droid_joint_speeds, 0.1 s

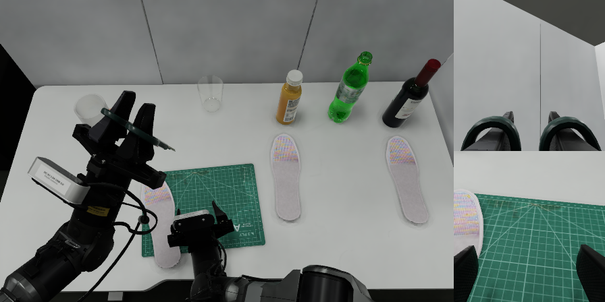R joints 79 130 -67 85 -52 -41, 271 96 67, 86 22 -46, 25 -97 1, 76. L joints -33 62 -33 0 -65 0, 271 138 492, 66 -41 63, -54 -84 2, 26. Camera 21 17 855, 46 1 -89, 1 -100 -1

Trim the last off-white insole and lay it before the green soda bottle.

[0.24, 0.19, -0.42, 0.26, -0.05, -0.26, 0.24, 0.00, 0.00, 0.00, 0.00, 0.00, 0.00, 0.96]
